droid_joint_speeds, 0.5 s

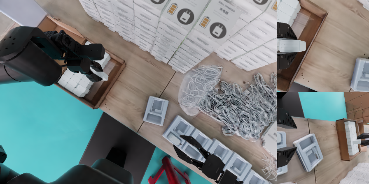R joints 63 -43 -46 -143 -27 20 69, 215 -224 134, 12 77 -63, 97 -23 -10, 45. L joints -52 71 -50 -137 10 83 -78, 343 248 135, -3 -22 -98, -94 -34 10, 28. Camera 294 19 707, 9 4 -99, 42 -91 0

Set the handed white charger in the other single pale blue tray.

[-0.48, -0.02, 0.45, 0.31, -0.62, 0.01, -0.04, 0.58, 1.00, -0.18, 1.36, 0.18, 0.87, -0.33, 0.30, 1.00]
